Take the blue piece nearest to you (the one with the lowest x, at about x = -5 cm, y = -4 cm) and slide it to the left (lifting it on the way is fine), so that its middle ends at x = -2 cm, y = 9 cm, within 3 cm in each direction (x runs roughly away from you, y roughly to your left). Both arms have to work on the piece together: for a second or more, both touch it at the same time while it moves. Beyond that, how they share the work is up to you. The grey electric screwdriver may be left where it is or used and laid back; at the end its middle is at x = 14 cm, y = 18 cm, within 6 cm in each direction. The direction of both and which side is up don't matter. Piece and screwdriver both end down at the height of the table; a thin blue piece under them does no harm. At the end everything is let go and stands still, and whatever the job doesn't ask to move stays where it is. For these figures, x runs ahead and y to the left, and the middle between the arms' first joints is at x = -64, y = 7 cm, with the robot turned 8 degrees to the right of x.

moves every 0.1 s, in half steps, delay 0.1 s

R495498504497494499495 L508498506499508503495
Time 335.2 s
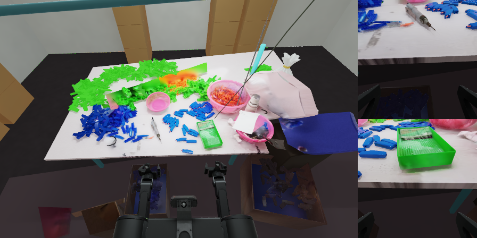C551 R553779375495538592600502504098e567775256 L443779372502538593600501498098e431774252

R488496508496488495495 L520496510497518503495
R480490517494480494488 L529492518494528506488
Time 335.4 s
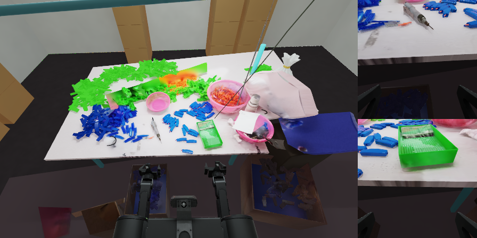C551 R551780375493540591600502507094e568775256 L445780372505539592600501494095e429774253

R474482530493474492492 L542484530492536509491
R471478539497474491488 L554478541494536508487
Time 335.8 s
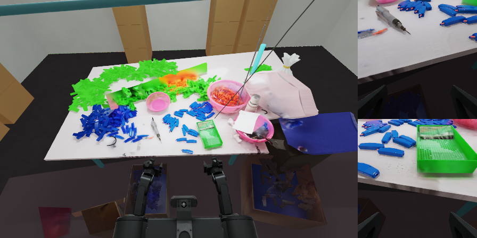C551 R544776380478546586597499525077e573774265 L455775378526545586595505469077e422772264

R477496527496484493492 L539500529494524506492
R469500527491478492492 L551502531490530508492
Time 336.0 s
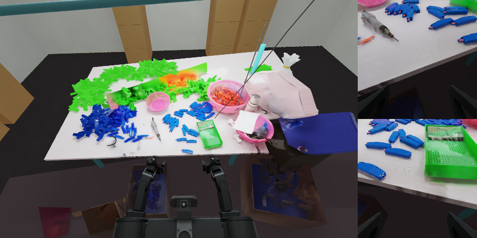C551 R542776381474547584596499530073e575773269 L459775380532546583592506461074e420771269

R480496528496484493495 L537500530494522506495
R481492530496484493491 L539494533496522506491
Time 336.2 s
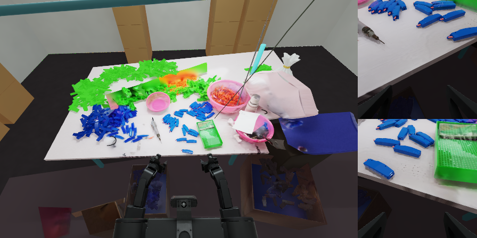C551 R538774385470548582593498536069e576773273 L464773384538548579588507453069e419770275

R471506527490478491491 L553506531490530508491
R480502528495484491500 L537514523490522508495
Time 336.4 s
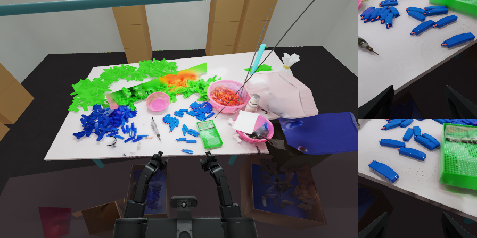C551 R534775386464552577590498543060e577772277 L470774385545552572582507443060e419768281

R482498529496486493492 L537500534494522506492
R472506524491478492492 L549508532490530508491
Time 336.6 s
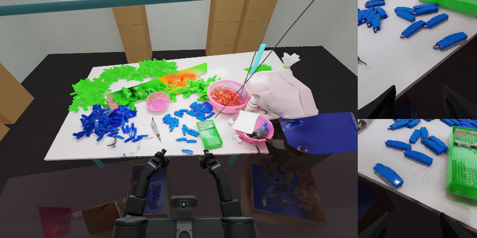C551 R532774388461553575588497548056e577770282 L474772388550553568577508437056e418766288

R481506525493484492500 L537514528492520507495
R486500532495486491495 L534508533493520504495
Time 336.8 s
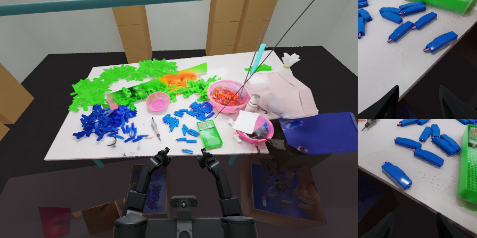C551 R528774390456555571584497554051e578769286 L478772392554556563571509430051e418764294

R474510528490480491495 L555514530489532506495
R483510525494486494500 L541524522489522506500
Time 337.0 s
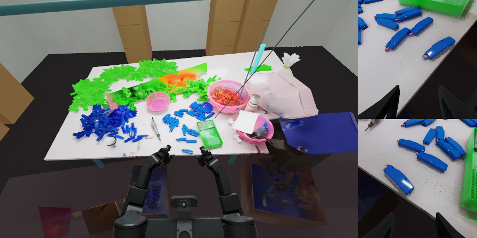C551 R525775392453559566580497560046e578768291 L483775393560560554562508422047e418761301

R486504526494486494500 L536506532493520504500
R481512519489480493500 L548512522489528506500
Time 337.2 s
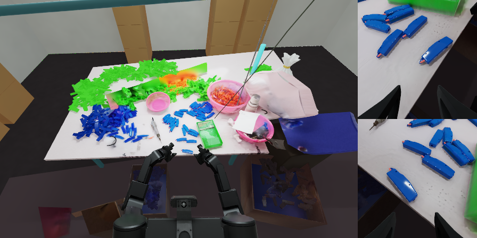C551 R522775393450560562577498564046e578766296 L485773396562560550557509418047e419757307

R489508525493486492500 L542526518487520506500
R498504526495488491500 L537508521492520503500
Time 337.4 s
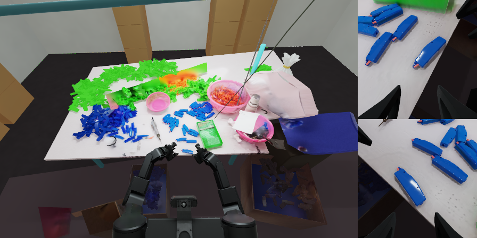C551 R520775396447562558573498569046e578764299 L489774398564564542550507414047e420754312

R497512516493484492500 L532512514491524503500
R497514516493486492500 L529514518489520506500
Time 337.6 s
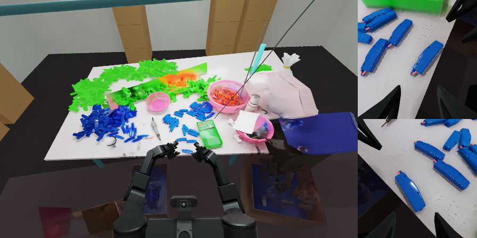C551 R517776396444564553568499573046e578762303 L492776399567566535542506409047e421751318

R507506515496492493500 L521506512494512502500
R506506513496492493500 L521510506494514502500
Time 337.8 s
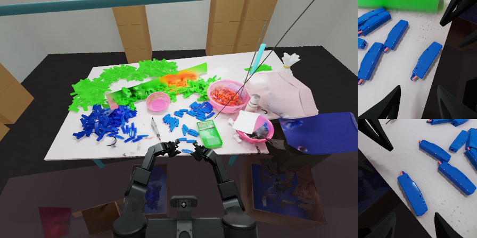C551 R517775397443565550565499576046e579761306 L494775401568567531537505407047e422747322

R506508511494490494500 L520512504492518503500
R504506513494490494500 L520512508491516505500
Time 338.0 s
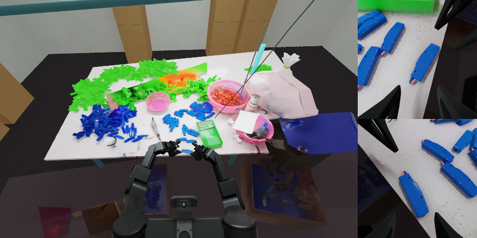C551 R516776397441567546562500579046e579759308 L495777400569568524531503405047e423745325

R505504515496490493500 L521500512495514504500
R506506513496490493500 L520506508493514504500
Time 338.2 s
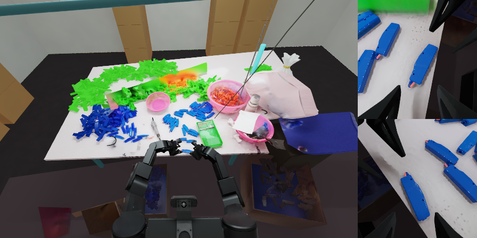C551 R514776398440568542558501582046e579757311 L497776402570569519524502403047e425740329

R506508513496492493500 L519512506493514504500
R510506511496496495500 L515510506494508502500
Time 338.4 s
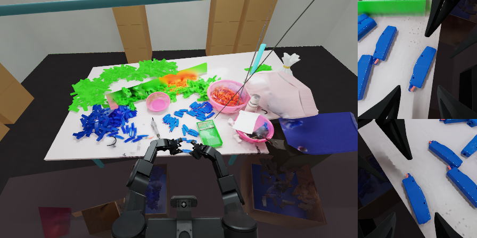C551 R514776399439569540555501583046e579756312 L498776402570570516520502402047e427738331

R511506509 L508506504
R513504506 L506508498
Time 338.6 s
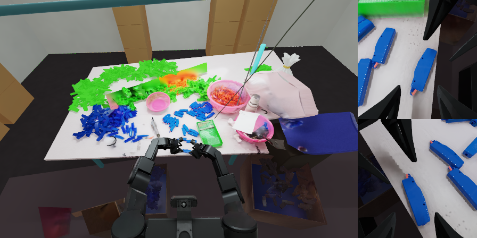C551 R514777399439569539555501583046e579756313 L498776403570570515520501402047e428736333

R512504504 L506506498
R512502504 L508502497
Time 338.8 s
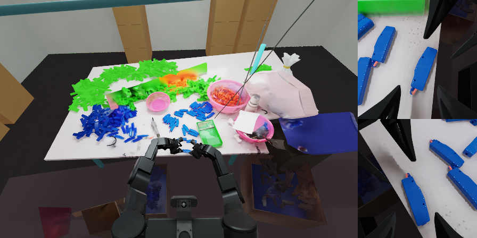C551 R514777399439570539555502583046e579756313 L498777403570570514520500402047e428736333

R510502505 L508502497
R510500505 L508500497
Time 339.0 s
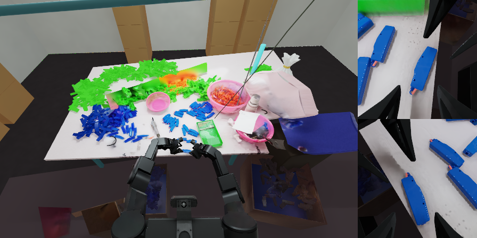C551 R515777399440570539555501583046e579755314 L499777403570570514520500402047e428736333

R505500503 L504500501
hold
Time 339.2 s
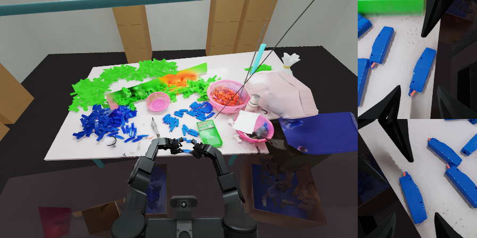C551 R515777400440570539555501583046e579755314 L499777403570570514519500402047e428736333

hold
hold
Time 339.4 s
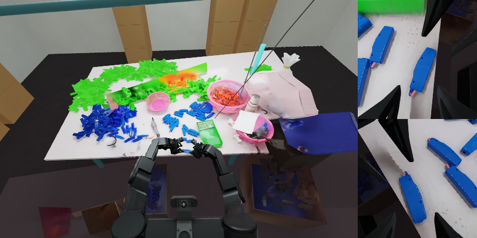C551 R515777399440570539555501583046e579755314 L499777403570570514519500402047e428736333

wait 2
R497512503 L509512501
R494522506 L513522502
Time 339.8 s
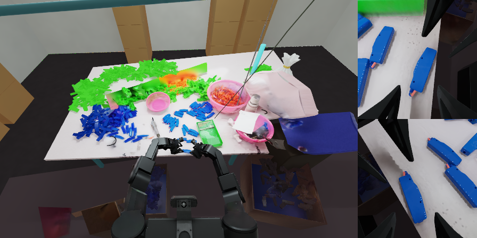C551 R515777400440570539555501583046e579755314 L500778403570570514519500402047e429736334

R493526504 L515526499
R491520503 L509522501
